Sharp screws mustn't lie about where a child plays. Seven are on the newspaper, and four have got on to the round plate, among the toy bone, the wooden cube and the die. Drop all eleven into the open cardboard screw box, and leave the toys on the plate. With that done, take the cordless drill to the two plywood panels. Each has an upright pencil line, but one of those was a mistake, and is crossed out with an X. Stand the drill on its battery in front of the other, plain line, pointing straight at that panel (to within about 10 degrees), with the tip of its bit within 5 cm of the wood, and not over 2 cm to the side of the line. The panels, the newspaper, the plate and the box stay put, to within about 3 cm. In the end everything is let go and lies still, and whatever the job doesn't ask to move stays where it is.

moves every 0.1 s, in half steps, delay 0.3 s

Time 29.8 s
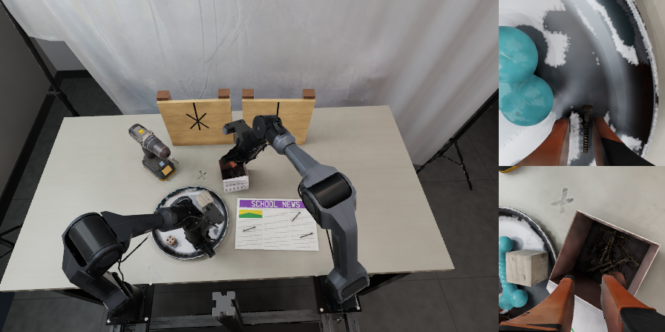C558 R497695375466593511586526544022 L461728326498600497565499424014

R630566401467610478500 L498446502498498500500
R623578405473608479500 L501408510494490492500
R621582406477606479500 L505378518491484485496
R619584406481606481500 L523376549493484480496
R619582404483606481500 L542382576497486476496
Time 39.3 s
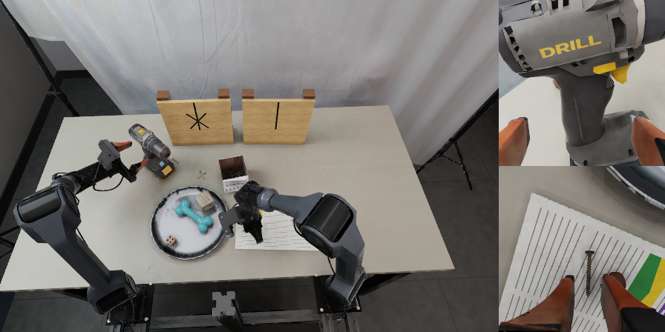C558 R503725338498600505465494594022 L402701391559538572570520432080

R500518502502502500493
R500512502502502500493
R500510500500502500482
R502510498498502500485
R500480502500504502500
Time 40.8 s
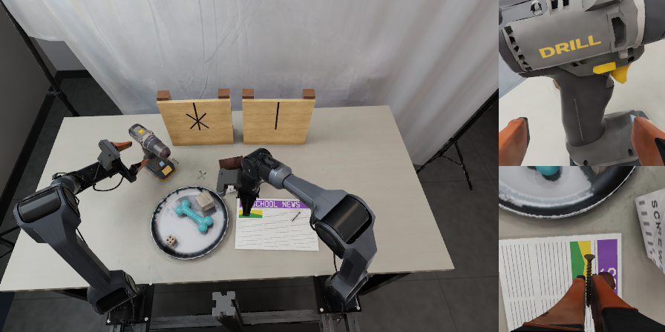C558 R500700354482598512516491598005 L402701391559538572570520432080

R460534614470582538496
R470554578474560529496
R477554553485540521496
R483524527493520512496
R487502513500510508496
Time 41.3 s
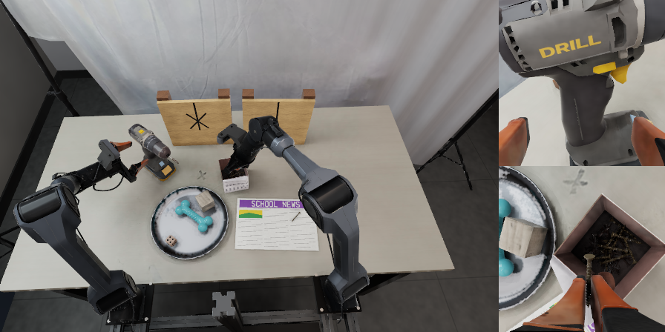C558 R494698376467594512567515573005 L402701391559538572570520432080

R492492506500506506496
R492486504500504506496
R494488504500504506496
R494488504500504504496
R496490504
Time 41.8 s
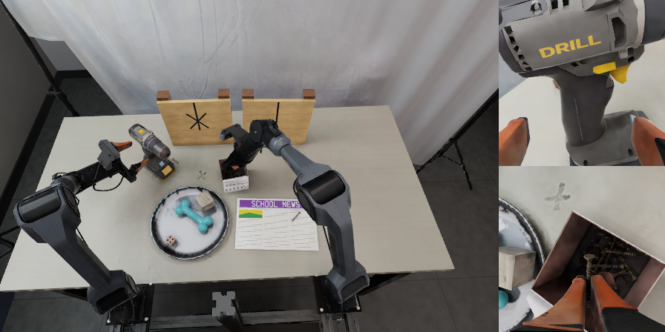C558 R492705380464593511574521564005 L402701391559538572570520432080

R498490504
R498492502
R498494502
R500494502
R500496500
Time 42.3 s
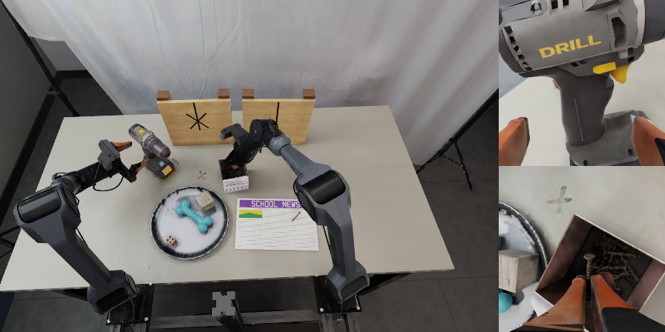C558 R491704380463592511575522563005 L402701391559538572570520432080

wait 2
R500498500500500500518
R500498500500500500518
R514482499498508500513
R528466500496516498500
R577470490486546491500
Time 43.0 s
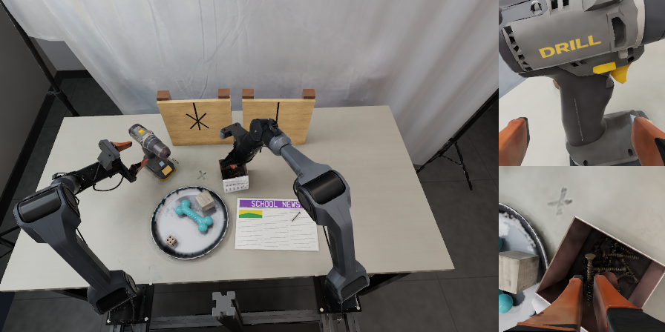C558 R491704381463592512575522562015 L402701391559538572570520432080

R619484480479570485500
R646516458471588480500
R653540440469596480500
R638562421469594478500
R625572413471592478500
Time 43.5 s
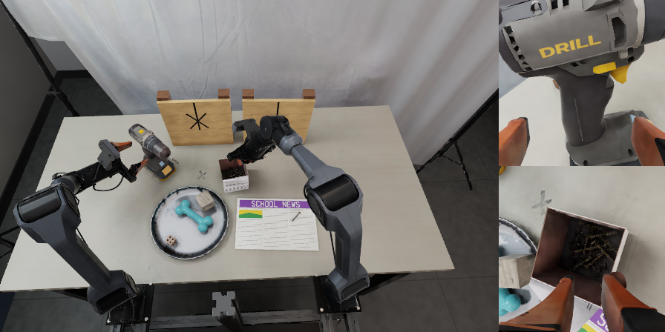C558 R505698377472595515592523531022 L402701391559538572570520432080

R613580404473588477500
R608584400473586477500
R601588401477580477500
R599590403479578479500
R572582432485554485500
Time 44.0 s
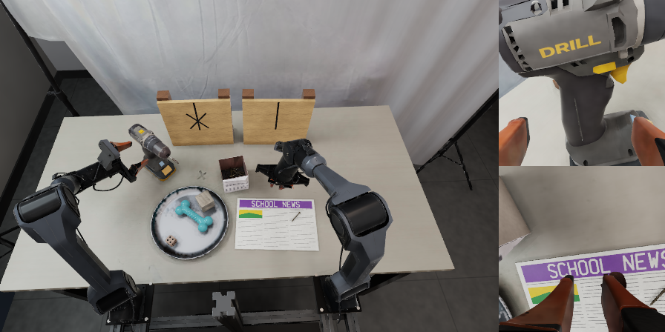C558 R526708359492599506595509470022 L402701391559538572570520432080

R546572458491534489500
R521544483496514494500
R513528491498504494500
R511518491
R509514488496498496500
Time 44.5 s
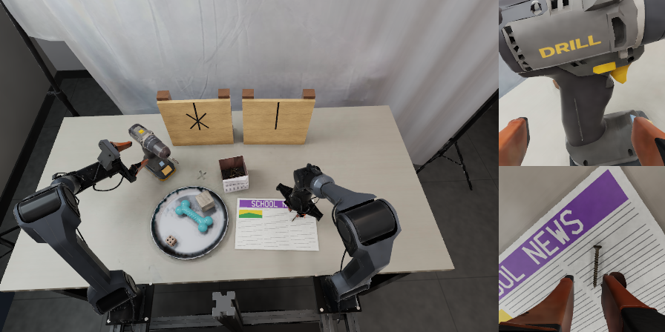C558 R539722344503600496574495433022 L402701391559538572570520432080

R509514488494498496500
R509514488494496496500
R507512490496498496500
R504508492
R502502496
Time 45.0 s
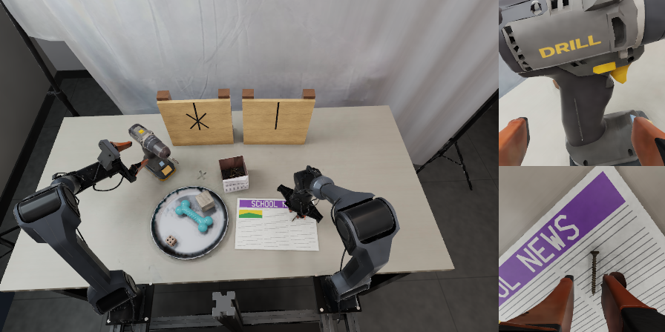C558 R540724344504600497573495431022 L402701391559538572570520432080

hold
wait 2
R496514498
R494526496
R496530496
R498528498
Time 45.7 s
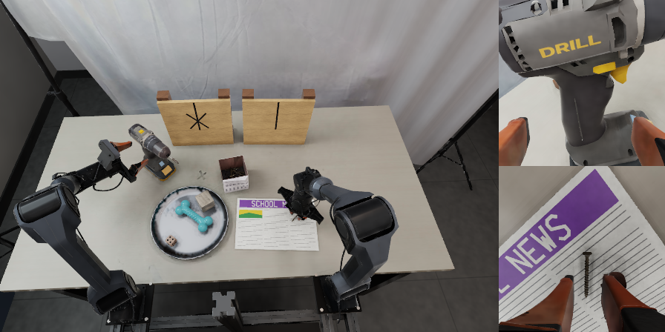C558 R540725343505600496573493432022 L402701391559538572570520432080

R498518500500500502492
R498512502500500502492
R498508500500500500482
R500506498498500500485
R498478502498496500500
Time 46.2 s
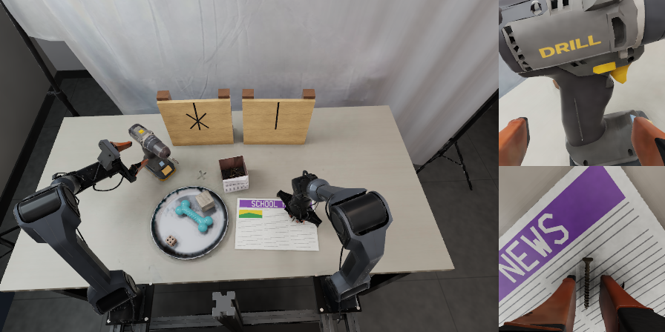C558 R540730343505600496573493432017 L402701391559538572570520432080

R492450508498490502500
R464420540506466506500
R434398573515442513496
R409394595521422517496
R397398599523414519496
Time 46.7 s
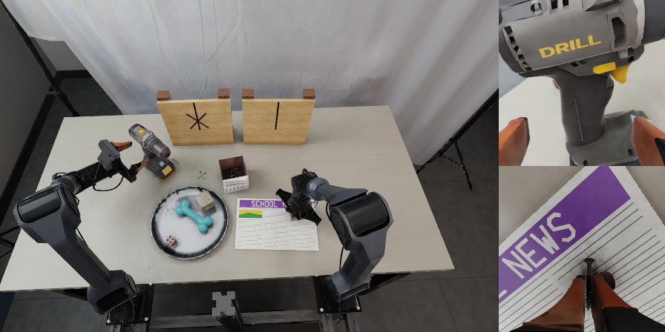C558 R538725345505600497577494436005 L402701391559538572570520432080

R393404598525410519496
R391410596525408517496
R387416594529406520496
R379420590531404520496
R363448561527402521496
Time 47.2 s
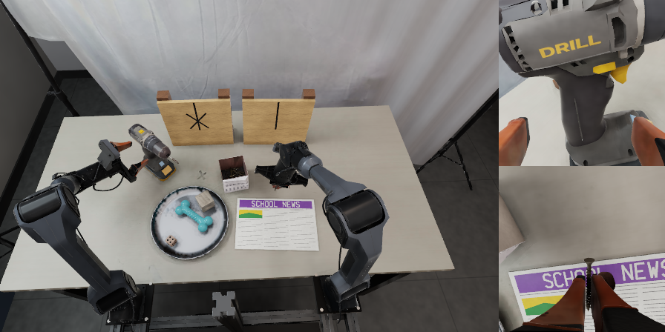C558 R523708365492599512598510483005 L402701391559538572570520432080

R350476532525402521496
R380508506515426517496
R412526491509448513496
R452516491506474508496
R478498503506488506496
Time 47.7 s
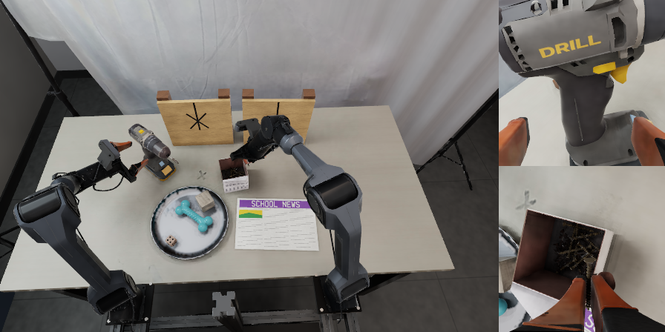C558 R499700381469594515585520548005 L402701391559538572570520432080

R490486507506496506496
R492484508504498504496
R492486506504498504496
R492486506504498504496
R494488506
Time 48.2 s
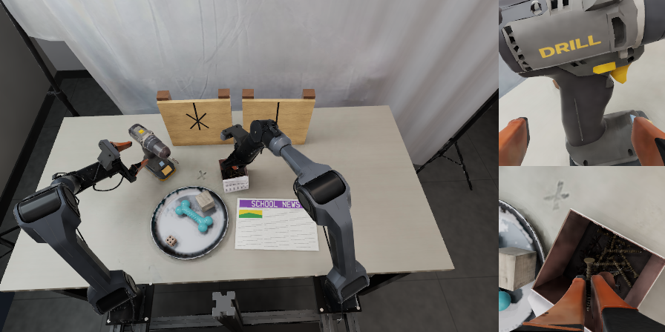C558 R492705380464593511576522561005 L402701391559538572570520432080

R496490504
R498492502
hold
hold
R500498500500500500540 L510504507500498500500
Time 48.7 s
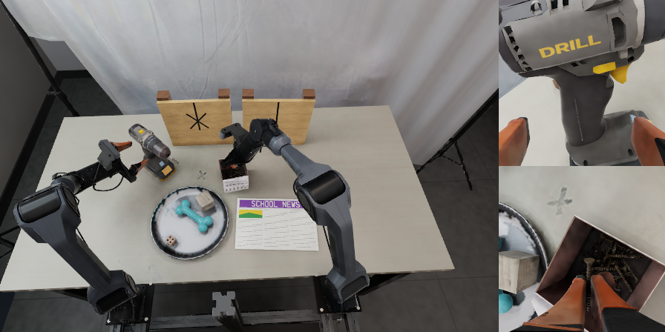C558 R491704381463592512575522562005 L402701391559538572570520432080

R500496500500500500540 L519510515
R516478495498504498540 L532518532500496500500
R533462488494508496540 L537526548500494502500
R584452468486520491531 L531524548500494502488
R629452453483530485515 L522516543502496502488
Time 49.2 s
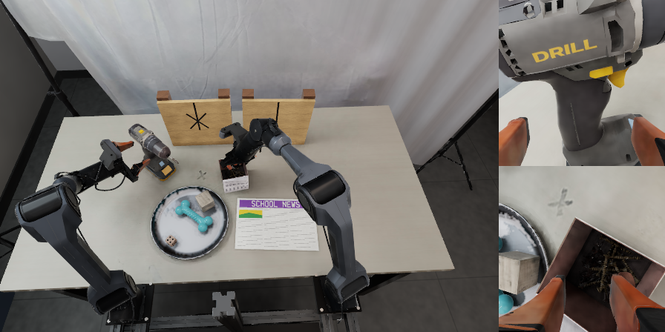C558 R491704381463592512575522563043 L405702392559537571570519432080

R657466440483538481500 L508506530502496502460
R668478431483542479500 L501498520502496504460
R670484427493546482500 L497498512502496504466
R668486427501550484500 L504500504500500502475
R668486429513554485500 L504500504500500502475
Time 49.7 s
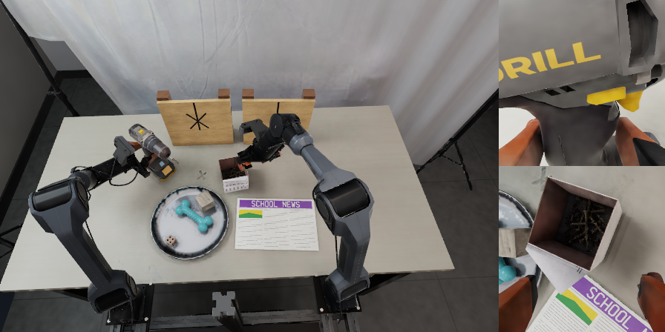C558 R513692372471595511586521546080 L410706399557538573572520433045

R666488437521556485500 L504500504500500502475
R666490439529558486500 L506484508504500500490
R668490437533558484500 L505466512510500499490
R666492435533560482500 L507448514514500497490
R666492431533562480500 L507430516518502495490
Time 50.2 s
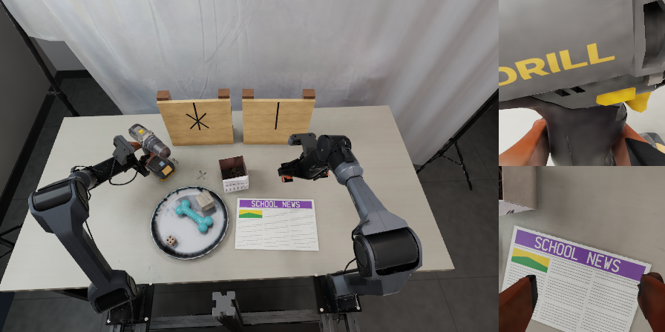C558 R543688357485596525598511516080 L410706399557538573572520433045

R662492429533564478500 L507424512518502495490
R658490426533566476500 L509418511518502493490
R627492439527556477500 L508418508514502495490
R599494453519544481500 L506418504510502497490
R558500473511524489500 L504418504510502495490
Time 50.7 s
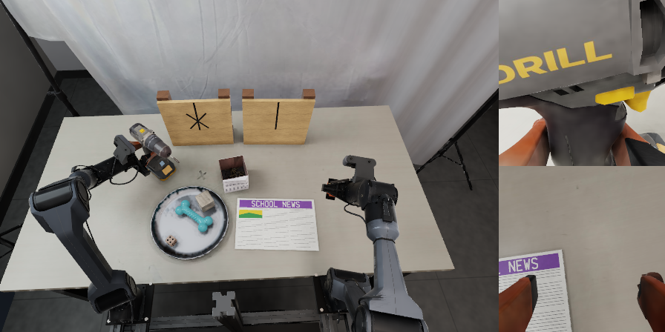C558 R574685341512586549597500475080 L410706399557538573572520434045

R529502488504512494500 L504420504514504493490
R510506495 L504420508517504491490
R504506496 L504420508519502491490
R504506496 L504420508519502491490
R504506496 L504420508519502491490
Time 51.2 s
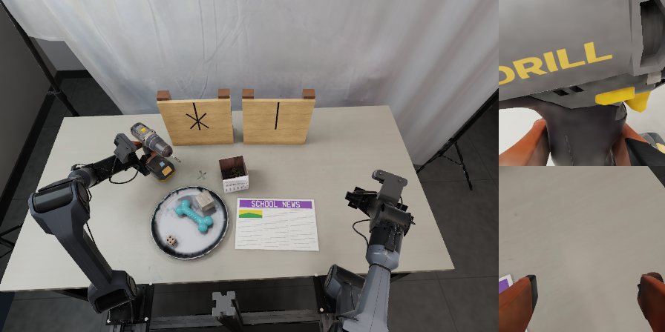C558 R588684334532579553588496453080 L410706399555542572571520433045

R504504498 L504424508517502491490
R504502498 L506428508517502491490
L506440508515504491490
L508456504512504493490
L506476504506502494490
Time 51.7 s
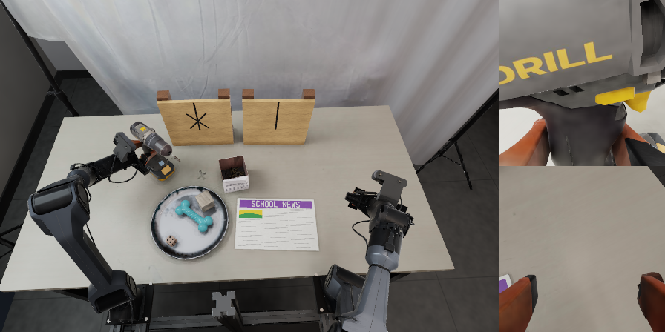C558 R588685334532579553588496453080 L410703399555542572572521433045

L502492502
hold
L498504502
hold
L494500500502492496490
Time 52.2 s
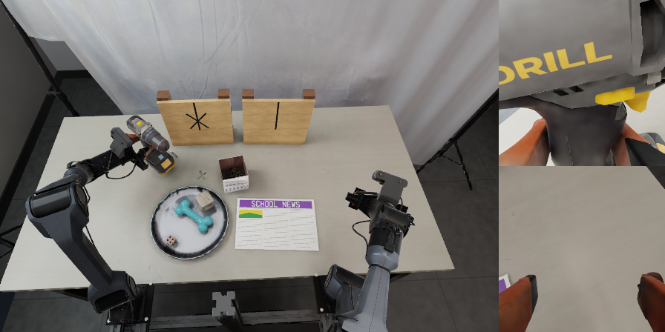C558 R589685334533579553588495452080 L411696400558535573571522433045

L492496498506484494490
L484490491511470491490
L477484489513458491490
L467476488513442489490
L463468488513434487490
L459462488513430485490
L454456490513428481490
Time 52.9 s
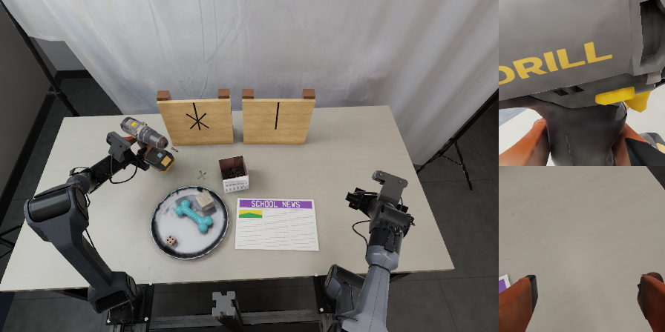C558 R589685334533579552588495452080 L408695398545528585584520449045

L448458493511428479490
L444456497511430479490
L444462503511432481490
L444466507511432483490
L451470515507432490490
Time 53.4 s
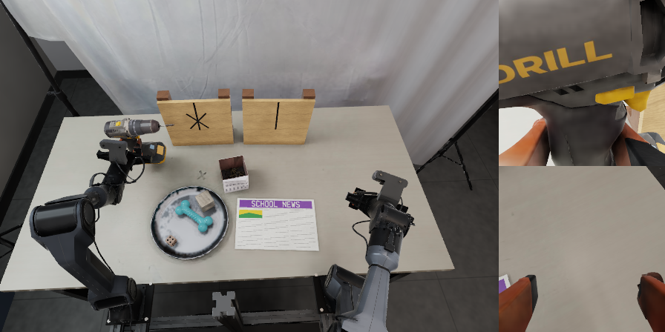C558 R589685334533579552588495452080 L400692394496524597600507502045

L459474524500432500490
L471486526485440519490
L479492527470446534490
L489504523462464542490
L497514522460478544490
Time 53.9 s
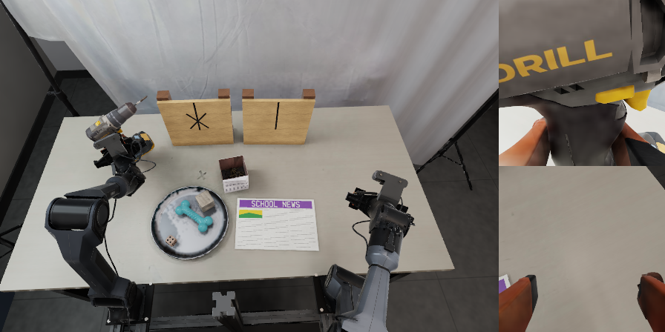C558 R589685334533579552588495452080 L389692394444531577579493560045

L505520522472496535490
L513522527487508527490
L516512533497518522490
L518502537501520520490
L518514529497520514490
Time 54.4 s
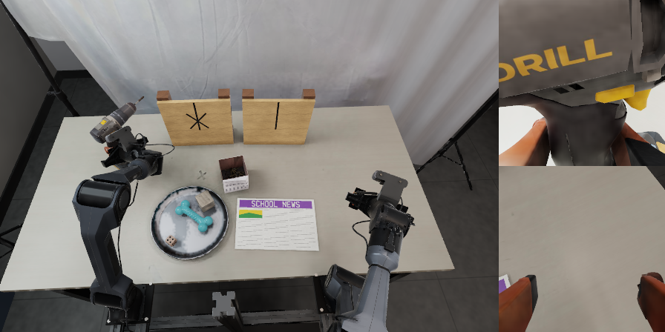C558 R589685334533579552588495452080 L387700394423538551560518578045

L517532519491518510490
L513528511492514506490
L510526505492508502490
L510524507492510504490
L511524511492514506490
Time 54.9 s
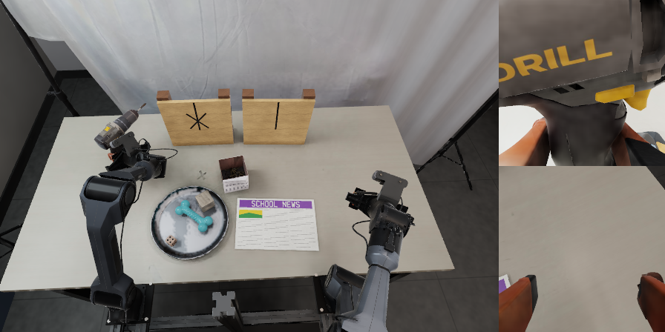C558 R589685334533579552588495452080 L387706393422539548558519579045

L513524515490518507490
L513524517490520507490
L513524517488520507490
L513524517490520507490
L513524517490520507490
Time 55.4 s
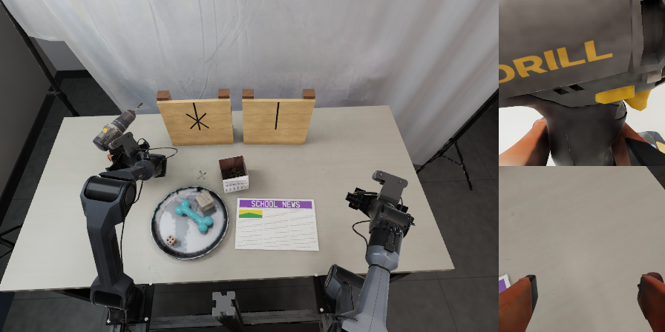C558 R589685334533579552588495452080 L386706392420540545555517582045

L513522515490516505490
L509520515494512502490
L507518512494510500490
L507518510494510500490
L508518508494508500490
L508516504494504500490
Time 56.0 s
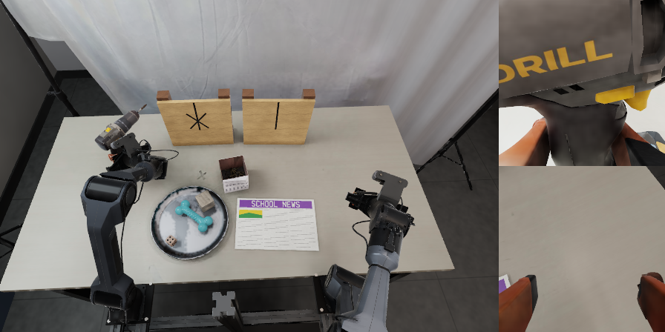C558 R589685334533579552588495452080 L387706393421538549558520579045

L506516500494502498490
L506514500494502498490
L502506498498500498535
L498498496502498500535
L496496496502496500527
